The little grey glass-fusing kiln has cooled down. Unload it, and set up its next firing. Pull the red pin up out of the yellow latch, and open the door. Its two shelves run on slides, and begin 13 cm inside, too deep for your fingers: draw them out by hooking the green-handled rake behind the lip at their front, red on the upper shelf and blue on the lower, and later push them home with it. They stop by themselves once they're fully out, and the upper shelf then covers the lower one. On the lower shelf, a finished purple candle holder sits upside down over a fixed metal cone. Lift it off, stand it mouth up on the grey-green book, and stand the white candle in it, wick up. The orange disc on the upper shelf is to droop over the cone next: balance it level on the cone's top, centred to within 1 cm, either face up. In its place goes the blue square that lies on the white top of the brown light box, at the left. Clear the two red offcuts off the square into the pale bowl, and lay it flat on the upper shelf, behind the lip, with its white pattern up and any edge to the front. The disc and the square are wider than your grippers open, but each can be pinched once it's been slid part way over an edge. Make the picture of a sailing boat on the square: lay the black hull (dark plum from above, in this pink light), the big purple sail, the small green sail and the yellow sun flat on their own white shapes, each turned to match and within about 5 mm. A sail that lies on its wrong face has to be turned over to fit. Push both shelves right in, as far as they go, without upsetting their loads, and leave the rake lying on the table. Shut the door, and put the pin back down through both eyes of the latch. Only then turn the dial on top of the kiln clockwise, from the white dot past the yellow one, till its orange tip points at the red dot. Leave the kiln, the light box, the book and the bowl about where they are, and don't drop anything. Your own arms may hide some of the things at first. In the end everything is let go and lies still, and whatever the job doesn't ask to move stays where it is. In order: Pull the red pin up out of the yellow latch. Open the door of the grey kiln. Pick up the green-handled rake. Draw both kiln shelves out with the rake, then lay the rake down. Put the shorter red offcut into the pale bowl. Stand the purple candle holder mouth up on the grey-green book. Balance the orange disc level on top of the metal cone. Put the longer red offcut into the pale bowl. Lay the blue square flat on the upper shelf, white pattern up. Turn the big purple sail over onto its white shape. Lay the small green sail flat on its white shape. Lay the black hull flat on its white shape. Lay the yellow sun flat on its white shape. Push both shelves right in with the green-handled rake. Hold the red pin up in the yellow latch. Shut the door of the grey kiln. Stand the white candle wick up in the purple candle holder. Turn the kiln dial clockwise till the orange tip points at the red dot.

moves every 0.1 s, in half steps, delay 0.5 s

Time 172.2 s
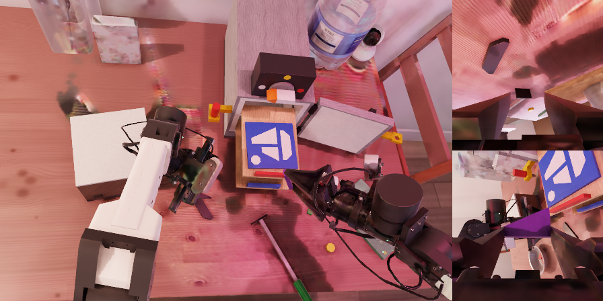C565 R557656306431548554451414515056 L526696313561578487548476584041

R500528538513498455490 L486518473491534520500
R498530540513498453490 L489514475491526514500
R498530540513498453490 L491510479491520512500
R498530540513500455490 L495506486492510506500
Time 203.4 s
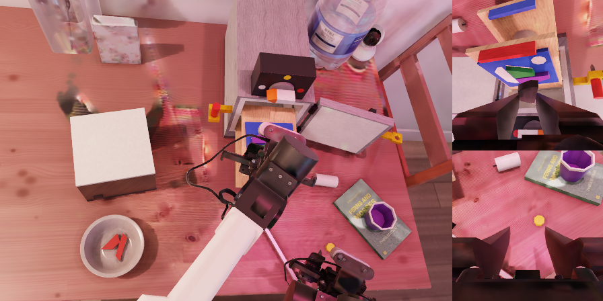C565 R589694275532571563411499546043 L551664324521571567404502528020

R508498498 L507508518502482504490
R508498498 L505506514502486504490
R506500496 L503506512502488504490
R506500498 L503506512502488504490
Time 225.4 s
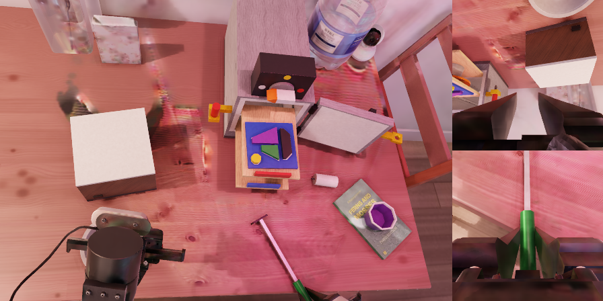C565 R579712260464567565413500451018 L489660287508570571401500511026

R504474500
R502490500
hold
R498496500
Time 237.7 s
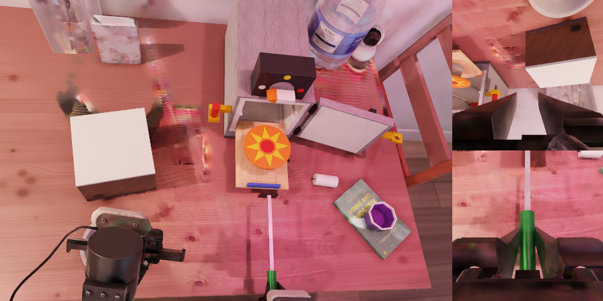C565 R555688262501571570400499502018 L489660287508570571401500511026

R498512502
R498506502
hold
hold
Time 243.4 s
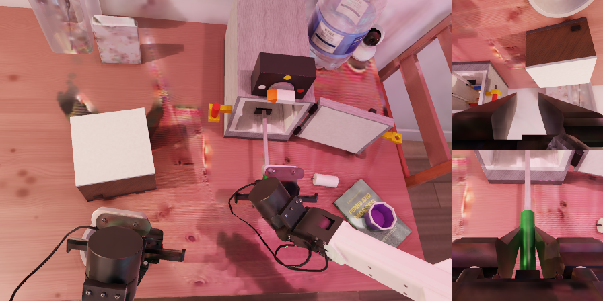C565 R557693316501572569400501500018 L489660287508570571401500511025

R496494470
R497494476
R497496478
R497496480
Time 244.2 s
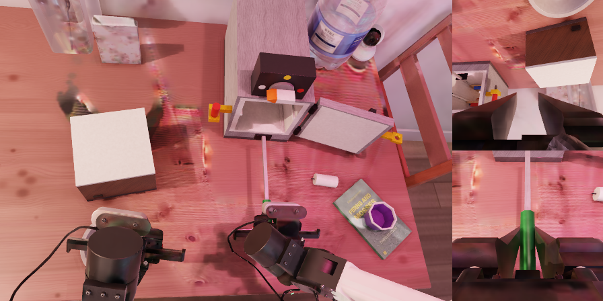C565 R556693299500572569400500500018 L489660287508570571401500511025

R497496488
R496496494
R498496498
R498496500
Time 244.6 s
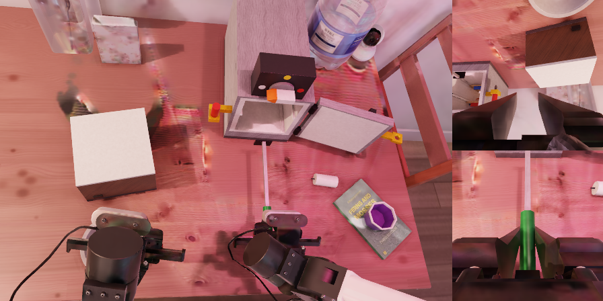C565 R556693296500572569400500500018 L489660287508570571401500511025

R496496500
R496496500
R496496500
R496496500
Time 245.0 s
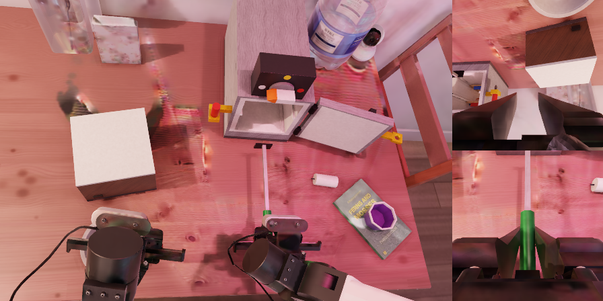C565 R556692294500572569400500500018 L489660287508570571401500511025

R496496500
R496496500
R498496500
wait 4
R518518493502496500490 L513504523504508500517
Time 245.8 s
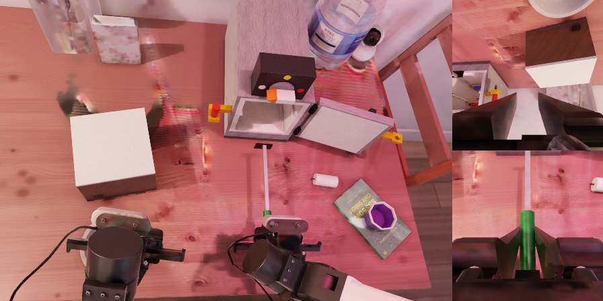C565 R556692294500572570400499501018 L489660287508570571401500511025

R539534484502490500490 L525508548508514498517
R551544479504486500490 L536510564510520495509
R547544481504484502490 L538508568512522495500
R541542480504482502490 L538506566514522495500
R527536486502486504490 L536506568514522495500
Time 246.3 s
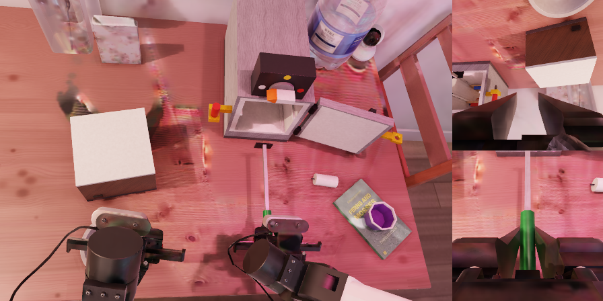C565 R556692293499571570400498501018 L489660288508570571401500511029

R517532489502488504490 L538506570514524495500
R512530493502490504490 L538504568514522495500
R504526496500492502490 L538500568516522495500
R496520500 L538500570516522495500
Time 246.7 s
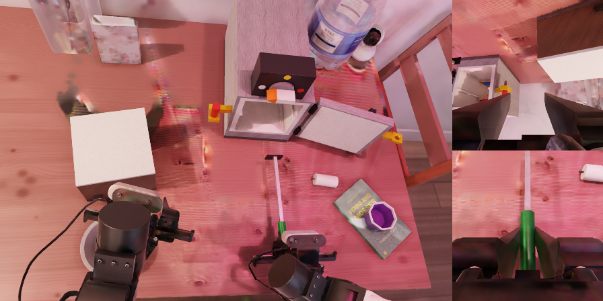C565 R568701289495570571400499494018 L495662299518566573403502522041

R492518500 L538502566514522495500
R494514500 L538504566514522495500
R494508500 L538504568514524497500
R496504498 L536504566514522497500
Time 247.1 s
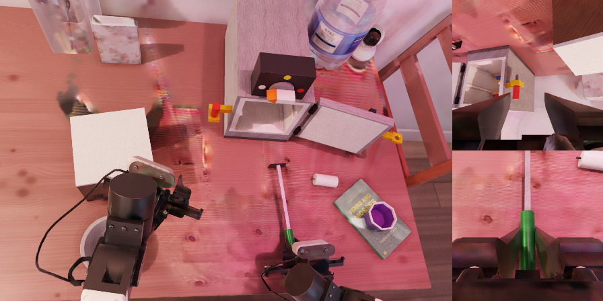C565 R573707287491569572401499489018 L502665312529560574406503535041

R496502498498498502521 L536504566514522495500
R496502498498498502521 L538506566514524495500
R496502498498498502517 L535508560512522495500
R498506498 L531506552510520497500
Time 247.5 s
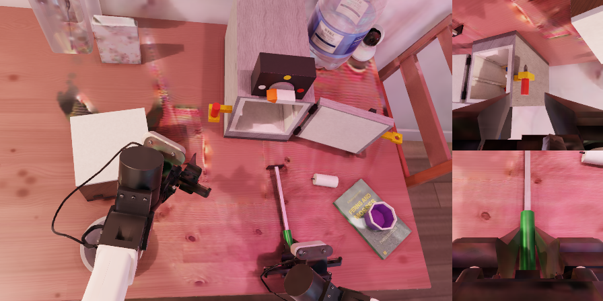C565 R572710287490568572401499488018 L509667325541554574412503547041

R498506496 L529506550510518497500
R500506496 L520506531506512498500
R500506496 L509504511502506498500
R500506496
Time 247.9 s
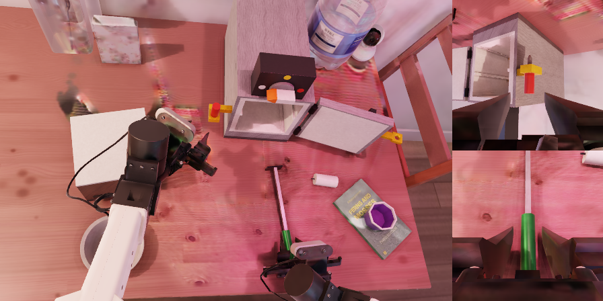C565 R572710287490568573401498488036 L516668338552547572419501558041

R500488494
R500474494
R498470494
R500482492
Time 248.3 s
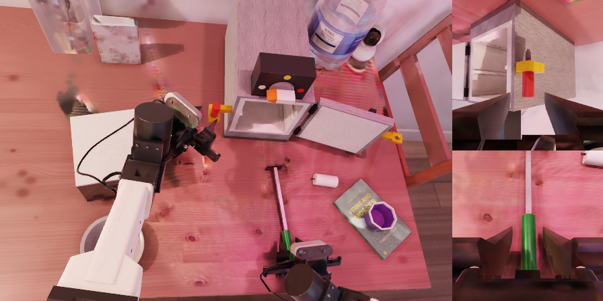C565 R572710287490568573401498488037 L520669345559542569424500565041

R502488492
R502490494
R500488494
R500488494
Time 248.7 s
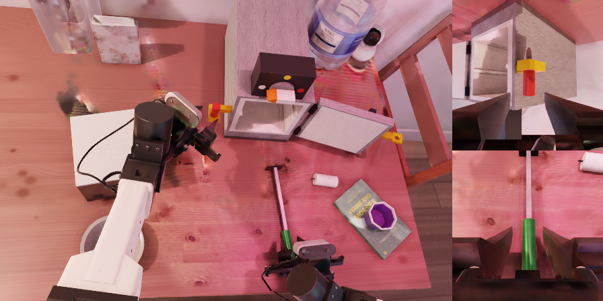C565 R572706288489567573401497488037 L520669345559542569424500565041

R498490494
R498490496
R500494496
hold
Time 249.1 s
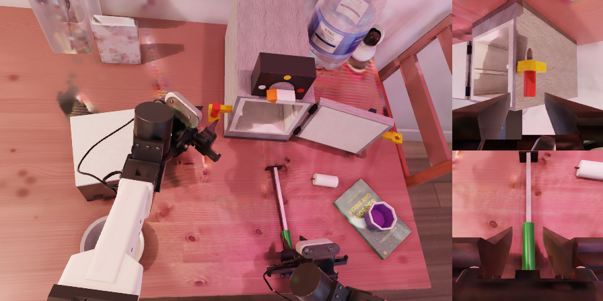C565 R572702287489568573401498488037 L520669345560542568425500566041

R500504496
R500504496
R498504496
R498504498
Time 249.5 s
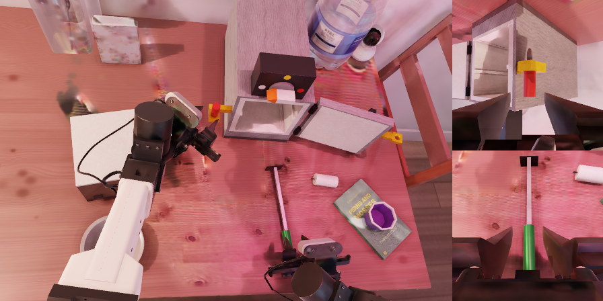C565 R572699287489568573401498488037 L520669345560542568425500566041

R498504498
R500504496
R500504496
R500504496
R500504496
R500504496
R498504498
R498504498
R498504498
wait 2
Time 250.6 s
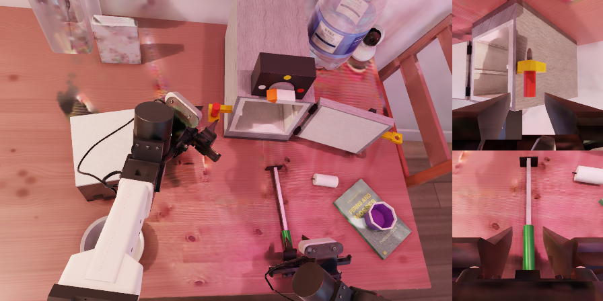C565 R572699287489568573401498488037 L520669345560542568425500566041

R513486517500492500462 L509508513
R528470536502488500462 L521516525
R537458548506484500476 L522518527
R537458548506480500500 L521514523
R535460546506478500500 L515510521
R533458546506478498500 L509508513
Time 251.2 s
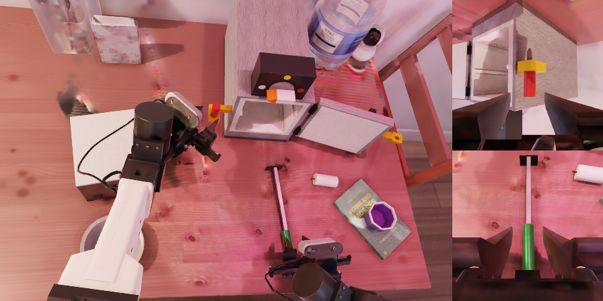C565 R573699287489569572401498487030 L520669346560542569425500566041

R533458546506476498500 L504506506
R533456548506478500500
R535456546506478500500 L498500502500498500460
R535456546506476498500 L498502502500498500460
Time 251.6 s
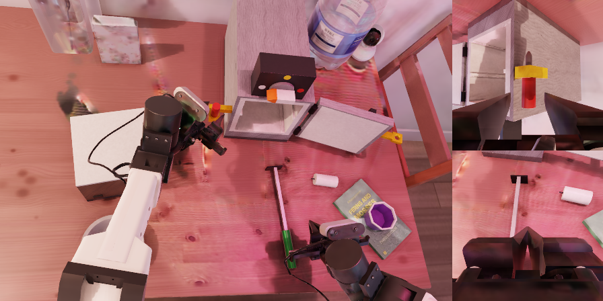C565 R581692296483567572402496480000 L524672350560542568425500566041

R536458544506476498500 L498502500500498500473
R534456544506476500500 L498502500500498500484
R534456544506478500500 L498502500498498500484
R534458544506478500500 L498502500498498500484
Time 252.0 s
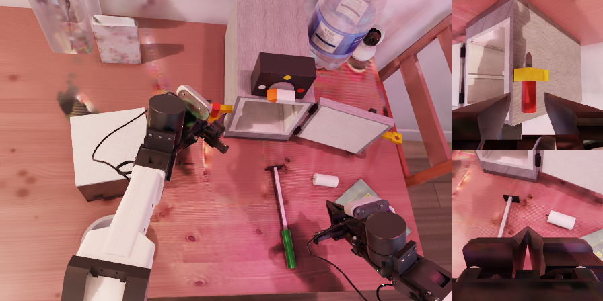C565 R588685304476565572404496471000 L525673351560542568425499566041

R534456544506478500500
R534456542506476500500
R534456542506476500500
R534458542506478500500
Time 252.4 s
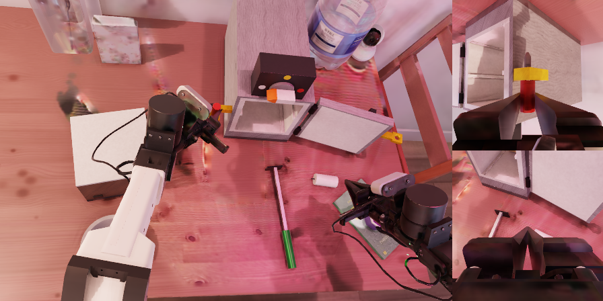C565 R597676315466562571408496460000 L525673351560541568425499566017

R534458542506478500500
R534458542506478500500
R534460542506476500500
R536462542504476502500
